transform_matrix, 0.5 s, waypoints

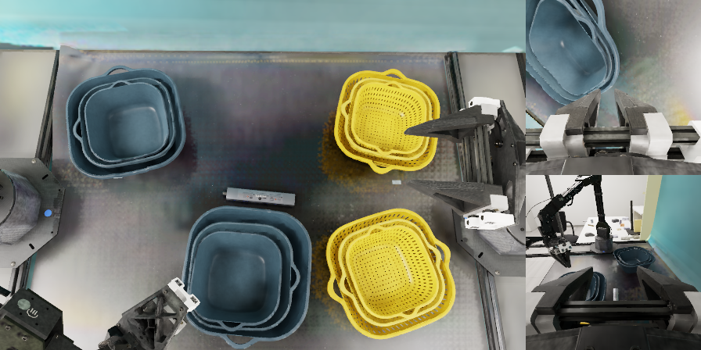R 25 -183 306, 7 100 -4, 100 -7 0, 61. L -166 127 120, 26 -27 -93, -67 64 -37, 19. Camera -129 12 716, 29 -2 -96, 2 -100 3
right matrix: 0.006 0.998 0.069 0.025 0.036 -0.069 0.997 -0.183 0.999 -0.004 -0.036 0.306; gripper: 0.061
left matrix: -0.693 -0.671 0.264 -0.166 -0.721 0.640 -0.266 0.127 0.010 -0.374 -0.927 0.120; gripper: 0.019

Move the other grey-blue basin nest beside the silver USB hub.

right matrix: 0.006 0.998 0.069 0.025 0.035 -0.069 0.997 -0.183 0.999 -0.003 -0.035 0.306
left matrix: -0.166 -0.920 0.354 -0.034 -0.986 0.155 -0.061 0.189 0.002 -0.359 -0.933 0.134; gripper: 0.018
